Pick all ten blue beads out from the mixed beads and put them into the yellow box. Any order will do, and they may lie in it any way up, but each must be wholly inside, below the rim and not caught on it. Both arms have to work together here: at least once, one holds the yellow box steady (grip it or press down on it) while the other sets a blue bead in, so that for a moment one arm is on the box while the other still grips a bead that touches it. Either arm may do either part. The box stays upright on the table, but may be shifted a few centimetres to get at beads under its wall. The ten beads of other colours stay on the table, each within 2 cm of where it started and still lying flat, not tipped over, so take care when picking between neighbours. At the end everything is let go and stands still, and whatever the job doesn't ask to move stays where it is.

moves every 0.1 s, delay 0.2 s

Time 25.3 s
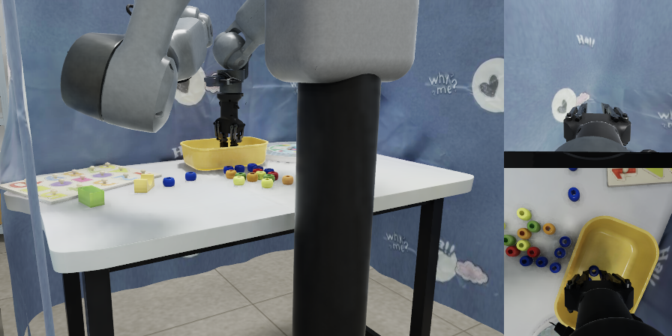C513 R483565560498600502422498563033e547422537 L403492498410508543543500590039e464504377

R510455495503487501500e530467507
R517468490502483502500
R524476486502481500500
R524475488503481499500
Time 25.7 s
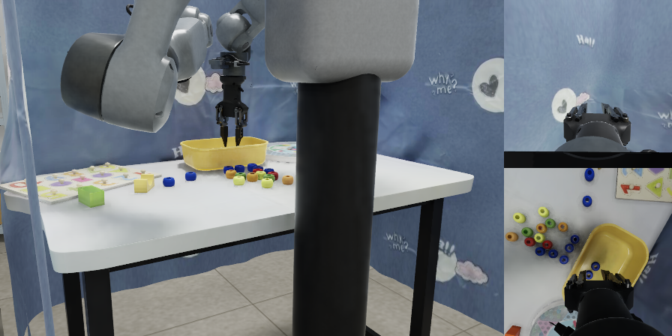C513 R487551557497600505412496547041e555412539 L403492498410508543543500590039e464504377

R514484493502490500500
R504493498e509496501
Re505503502
hold
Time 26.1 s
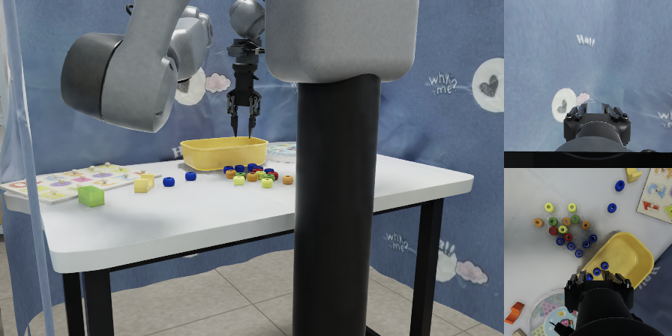C513 R494545554497600507405495532041e561404539 L403492498410508543543500590039e464504377

hold
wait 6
R507502487499496499500
R514503474498493498500
R514503475498494499500
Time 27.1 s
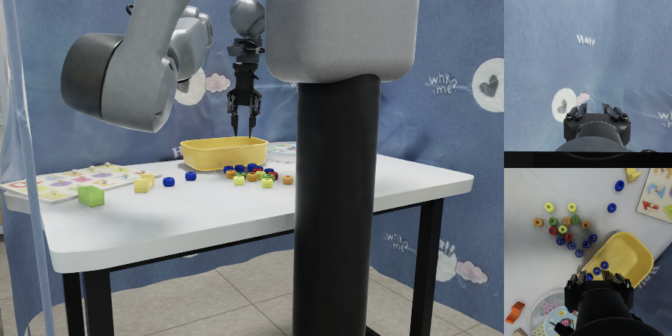C513 R494545553497600507405495531041e562404539 L403492498410508543543500590039e464504377

R514505476498495499500
R517508473498494498500
R514507476498494499500
R512514480498494499500e503509503
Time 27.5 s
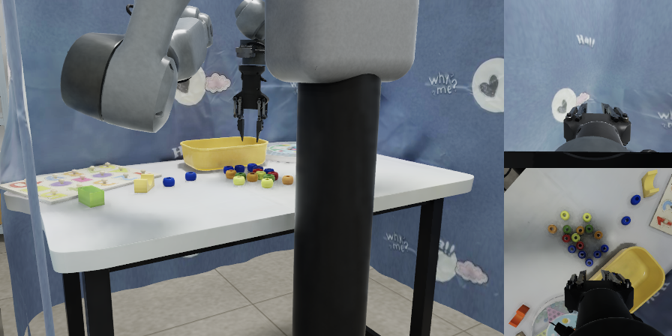C513 R500548541499600503402498521041e563404539 L403492498410508543543500590039e464504377

R512522481497492498500
R509531484496493498500
R504534494498495499500
R502530500
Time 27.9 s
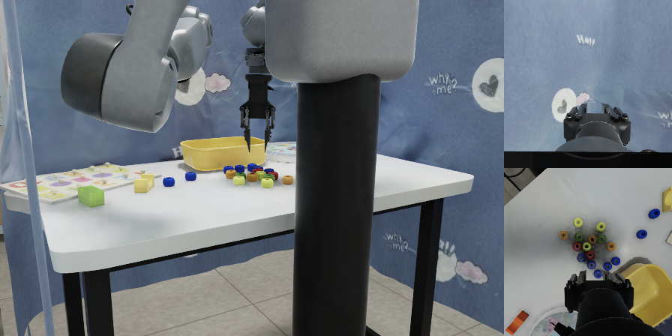C513 R504555533500600500401500511041e563408540 L403492498410508543543500590039e464504377

R502525500
R501517500
R500511500e502514502
R500505500500500500490e504510502
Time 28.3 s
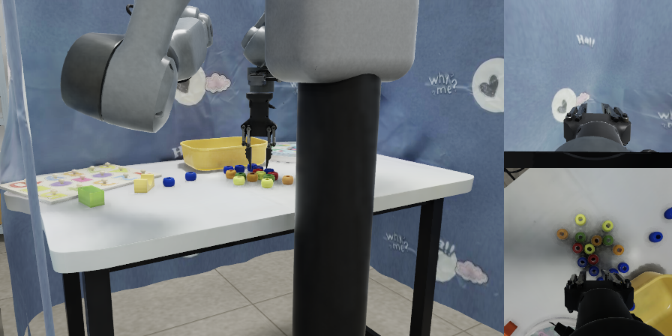C513 R504565533500600499400500509041e560414540 L403492498410508543543500590039e464504377

R500502500500501500490
R501502501500500499471
R501502501500500499476
R499481503500503500483
